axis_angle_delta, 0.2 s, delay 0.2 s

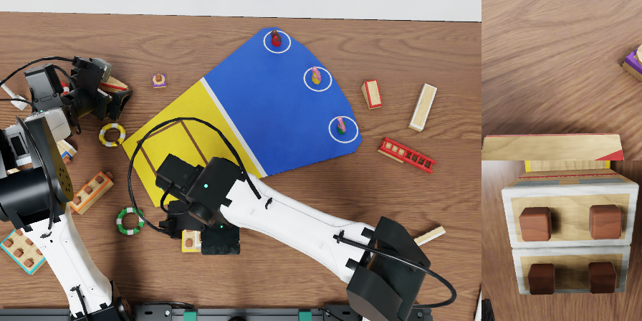R 176 54 111, -2 -1 -100, 100 2 -2, 79. L 532 319 33, 72 -48 -50, -55 -84 1, 90. Camera 15 40 893, 36 -3 -93, 0 -100 3

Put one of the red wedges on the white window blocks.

right position: 0.0 0.0 0.0; gripper: 8.0
left position: 0.0 0.3 -0.2; rotation: 0.16 0.22 0.96 1.1; gripper: 9.1
